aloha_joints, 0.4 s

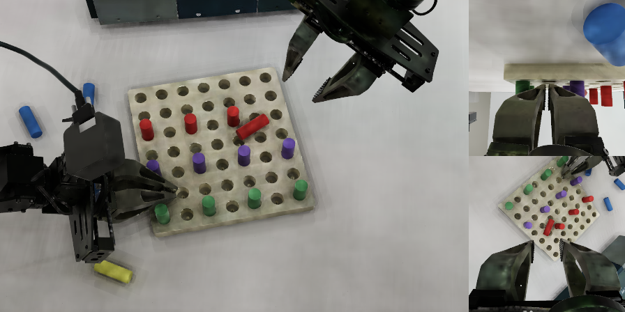R joints 18 15 20 33 55 26, 337 -65 144, -10 44 -90, 48 81 34, 31. L joints -8 35 53 72 -56 -3, 264 83 28, 16 -81 -56, 98 19 0, 2. Camera -1 5 702, 42 0 -91, 0 -100 0
[-0.137, 0.615, 0.922, 1.263, -0.978, -0.053, 0.03, 0.319, 0.257, 0.351, 0.572, 0.965, 0.459, 0.45]

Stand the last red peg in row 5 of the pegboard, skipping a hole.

[-0.135, 0.629, 0.920, 1.263, -0.956, -0.060, 0.03, 0.372, 0.446, 0.228, 0.535, 0.971, 0.786, 0.46]
